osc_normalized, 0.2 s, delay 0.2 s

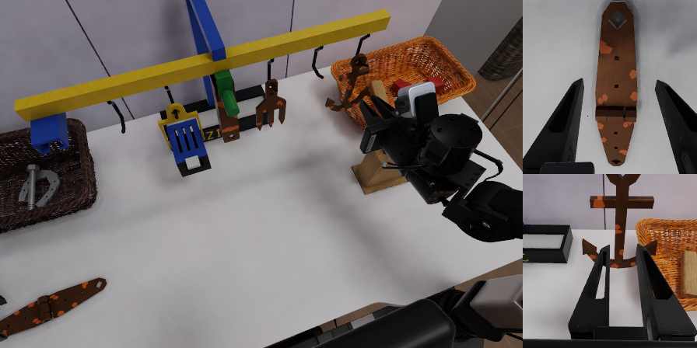R 371 -253 205, 98 0 -17, 0 -100 -1, 20. L 274 459 43, -6 9 -99, 99 9 -5, 57. Camera 89 50 655, 43 -16 -89, -34 -94 0

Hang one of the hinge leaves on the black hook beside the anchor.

[0.000, 0.000, 0.000, 0.000, 0.000, 0.000, 0.58, -0.004, 0.004, -0.027, 0.000, 0.000, 0.000, -0.15]
